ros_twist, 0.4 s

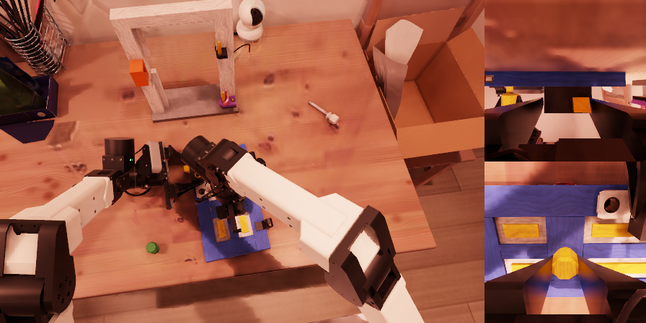R 360 -6 45, 1 1 -100, 100 5 1, 26. L 451 60 38, 6 -93 -35, 100 7 0, 56. Camera 152 -4 752, 40 -7 -91, -16 -99 0

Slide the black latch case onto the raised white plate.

right_twist: {linear: {x: 0.000, y: 0.000, z: 0.000}, angular: {x: 0.00, y: 0.00, z: 0.00}}
right_gripper: {position: 0.000}
left_twist: {linear: {x: -0.015, y: 0.000, z: 0.000}, angular: {x: 0.00, y: 0.00, z: 0.00}}
left_gripper: {position: 0.055}
